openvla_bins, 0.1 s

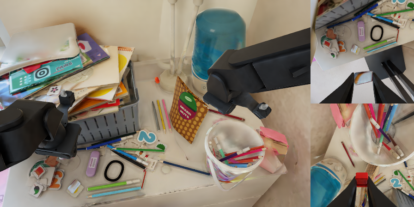R 185 9 683, 22 46 86, -67 71 -21, 17. L -205 111 611, 6 52 85, 98 12 -14, 30. Camera 765, 0 -63 -78

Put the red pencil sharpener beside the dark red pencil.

138 122 133 126 129 120 28 129 134 131 130 132 132 62
